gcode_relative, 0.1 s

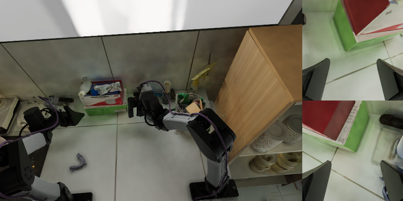R 406 7 89, 74 51 -44, 40 -86 -32, 87. L 387 305 93, 80 -48 -36, -33 -85 41, 86. Camera -93 -47 893, 55 -3 -83, -8 -100 -2

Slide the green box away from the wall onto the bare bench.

T1 G91 G1 X3.3 Y1.7 Z-3.9 A-0.8 B-0.5 C0.1 S45.5
T2 G91 G1 X4.1 Y-0.6 Z-3.5 A0.0 B0.1 C0.0 S44.8
